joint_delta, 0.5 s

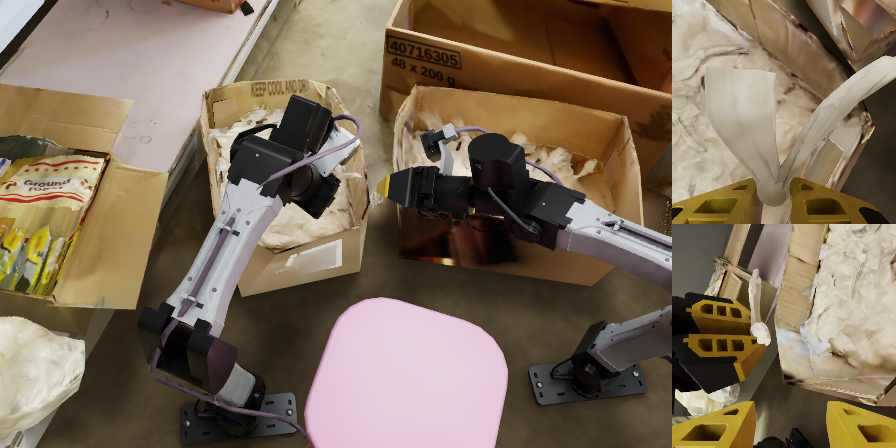R joints 46 74 62 -8 -18 56, 249 31 303, 39 87 -32, 30 -44 -84, 31. L joints -31 81 96 -75 2 16, 272 141 291, 42 -27 -87, -70 -70 -12, 11. Camera -310 177 1145, 51 -6 -86, -11 -99 0

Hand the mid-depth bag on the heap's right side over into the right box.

R521524534524528518501 L475485495504488489497
